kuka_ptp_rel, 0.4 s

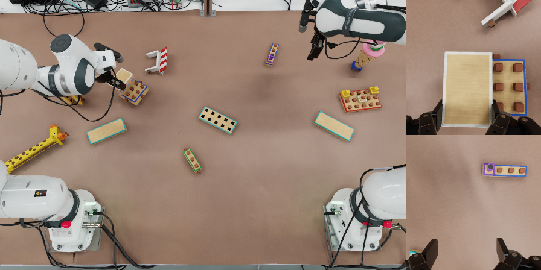R joints -7 12 20 -115 -4 127 -57, 576 -395 202, 0 0 -100, 95 -30 0, 82. L joints 0 9 -13 -145 -12 166 29, 503 404 82, 19 -15 -97, -51 -86 3, 64. Camera -89 23 1038, 35 1 -94, 0 -100 -1

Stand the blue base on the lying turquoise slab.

R: GRIP(81.8)
L: PTP_REL {A1 -1.20, A2 0.35, A3 -2.16, A4 3.66, A5 -6.03, A6 -8.56, A7 -9.32}
L: GRIP(23.4)
